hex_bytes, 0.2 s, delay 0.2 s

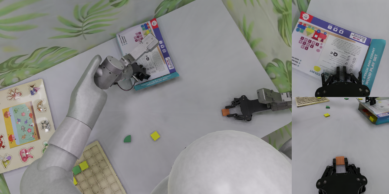R 303 1109 241, -89 44 -11, -12 -1 99, 23. L -16 1073 389, 37 85 37, 70 1 -71, 9. Camera 1124, 0 97 26, 100 0 0

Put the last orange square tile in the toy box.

8708017CF7FC7FD80CC8A800800800800800800DC6
